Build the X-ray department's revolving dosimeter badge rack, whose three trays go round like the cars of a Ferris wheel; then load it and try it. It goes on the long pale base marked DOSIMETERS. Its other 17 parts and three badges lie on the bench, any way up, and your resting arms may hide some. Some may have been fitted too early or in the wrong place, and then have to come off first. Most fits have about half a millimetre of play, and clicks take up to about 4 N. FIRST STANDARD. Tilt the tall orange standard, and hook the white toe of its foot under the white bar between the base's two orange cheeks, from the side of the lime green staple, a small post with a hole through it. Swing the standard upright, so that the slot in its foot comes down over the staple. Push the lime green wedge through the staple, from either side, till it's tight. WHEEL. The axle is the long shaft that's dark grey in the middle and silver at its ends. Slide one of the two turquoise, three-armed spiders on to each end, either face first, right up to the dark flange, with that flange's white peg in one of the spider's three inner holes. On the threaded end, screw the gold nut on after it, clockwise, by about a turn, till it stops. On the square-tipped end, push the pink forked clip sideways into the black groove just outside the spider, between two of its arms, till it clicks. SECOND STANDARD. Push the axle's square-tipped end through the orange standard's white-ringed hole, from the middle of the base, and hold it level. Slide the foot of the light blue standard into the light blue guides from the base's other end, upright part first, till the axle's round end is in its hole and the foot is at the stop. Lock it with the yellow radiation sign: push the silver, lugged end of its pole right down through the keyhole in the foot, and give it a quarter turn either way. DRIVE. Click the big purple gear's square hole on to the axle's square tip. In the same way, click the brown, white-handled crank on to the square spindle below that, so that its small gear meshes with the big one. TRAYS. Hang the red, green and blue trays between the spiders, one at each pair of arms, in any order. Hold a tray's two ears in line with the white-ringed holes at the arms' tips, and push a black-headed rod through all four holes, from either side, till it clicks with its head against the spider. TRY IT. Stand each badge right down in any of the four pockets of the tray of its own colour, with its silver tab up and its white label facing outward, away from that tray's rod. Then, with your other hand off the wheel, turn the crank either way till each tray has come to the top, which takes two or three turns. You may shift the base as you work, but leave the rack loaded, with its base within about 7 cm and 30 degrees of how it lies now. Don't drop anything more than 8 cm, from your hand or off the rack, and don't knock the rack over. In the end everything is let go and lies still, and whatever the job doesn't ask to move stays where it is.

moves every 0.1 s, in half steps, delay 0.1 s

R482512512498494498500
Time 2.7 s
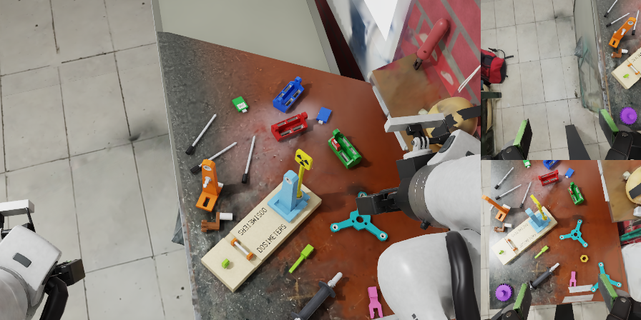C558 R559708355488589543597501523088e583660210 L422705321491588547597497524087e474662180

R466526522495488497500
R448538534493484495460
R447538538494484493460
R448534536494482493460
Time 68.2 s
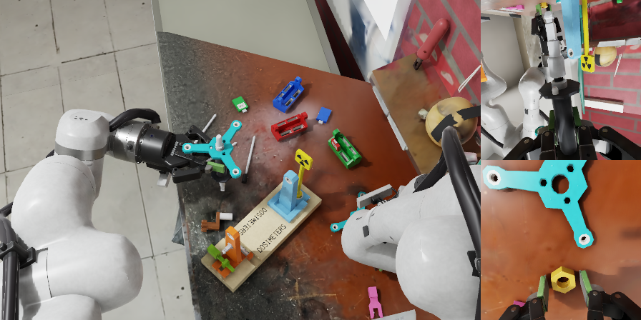C558 R580803362499600499587501550046e567643301 L490748395596500473527501596023e436689312

R500498500500500500460
R500498500500500500460
R500498498500500500460
R500500498500500500467
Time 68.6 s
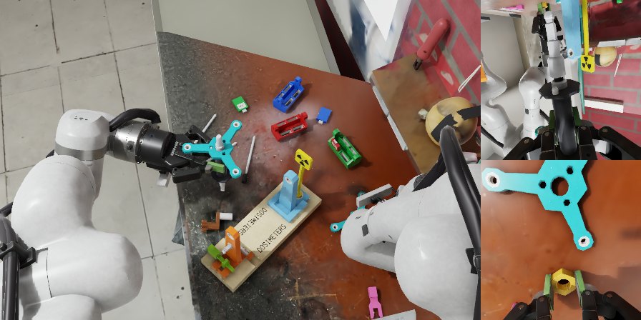C558 R580802362499600499587501550030e567643302 L490748395596500473527501596023e436689312

R500500498500500500470
R500500500500500500470
R500500500500500500470
hold
R500478500
R498454500
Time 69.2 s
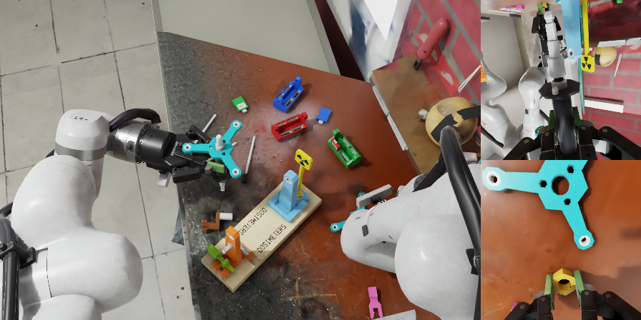C558 R580802362500600499587501550030e568642299 L490748395596500473527501596023e436689312

R486440503500488500490
R475444506500478500490
R466456512500470500490
R462456514500464500490
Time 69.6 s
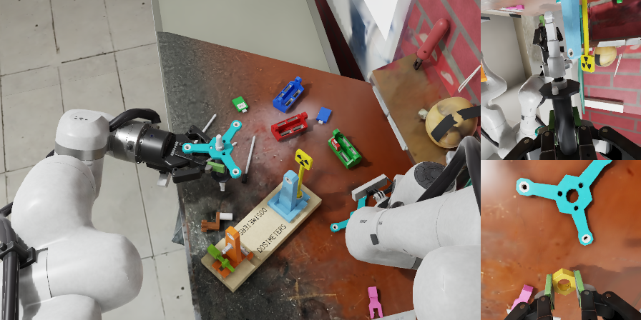C558 R576790364499600500579500562030e569638289 L490748395596500473527501596023e436689312

R458454515498462500490
R458454513498464500490
R458454515500464500490
R458454515500464500490
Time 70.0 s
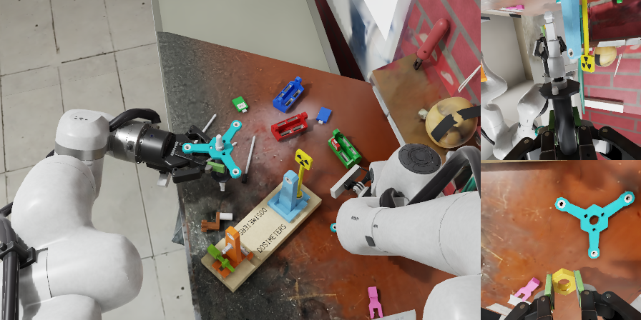C558 R567781367499600500558501581030e570636281 L490748395596500473527501596023e436689312

R458454515498464500490
R459454517498464500490
R461454517500464500490
R458454513500462500490
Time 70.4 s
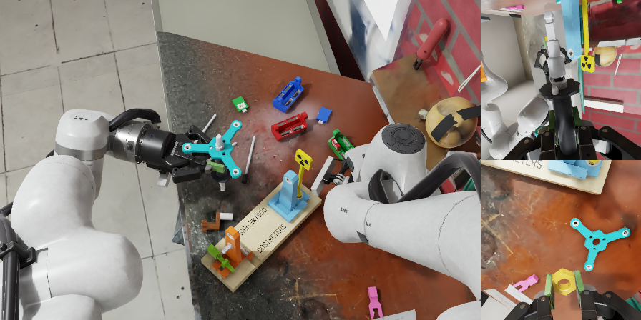C558 R559771370499600500534501594030e570636276 L490748395596500473527501596023e436689312

R458454513498462500490
R456456516498464500490
R457458518500464500490
R452460516500464500490
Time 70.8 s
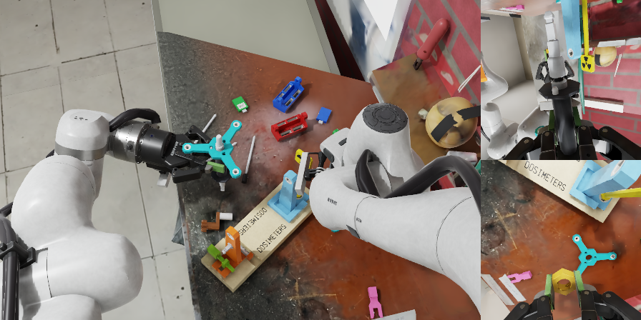C558 R550762374500600500507500600030e570635274 L490748395596500473527501596023e436689312

R454458516498464500490
R453458518498464500490
R453460518498464500490
R450462517498462500490
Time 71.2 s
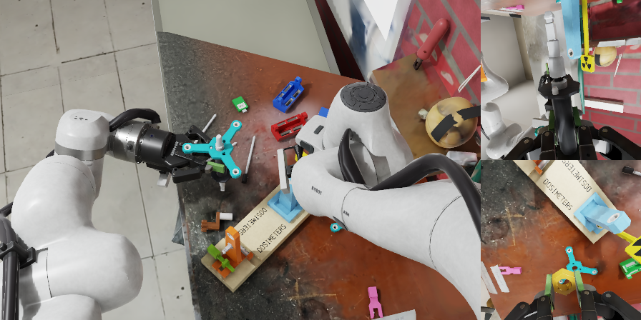C558 R542754377500600499483501599030e569635273 L490748395596500473527501596023e436689312

R451462519498462502490
R453460518498464502490
R453462518498464500490
R450462517498464500490
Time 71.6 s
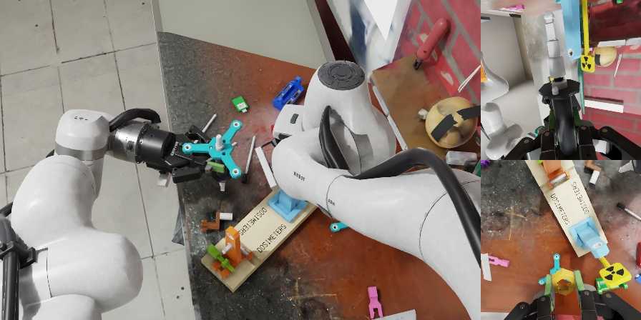C558 R531745380500600499453501588030e568635275 L490748395596500473527501596023e436689312

R451462519498464500490
R453462518498464500490
R451460519498462500490
R449460519498462502490
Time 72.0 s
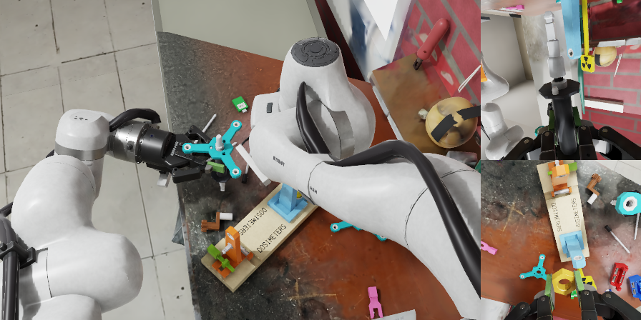C558 R521737384501600499431501572030e565636278 L490748395596500473527501596023e436689312

R449462519498464502490
R449464519498464500490
R447468518498464500490
R447468520498464500490
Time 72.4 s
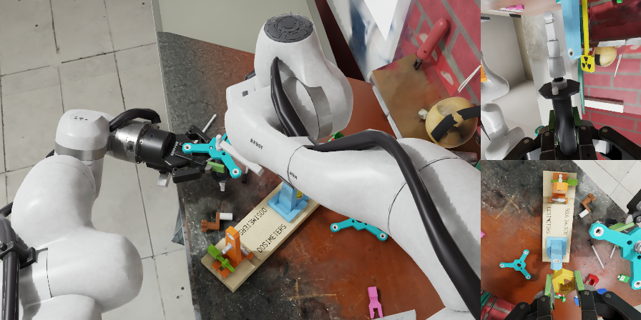C558 R511729388501600499414501551030e561637282 L490748395596500473527501596023e436689312

R447468520498462500490
R445468520498462500490
R445468520498464500490
R447468522498464500490
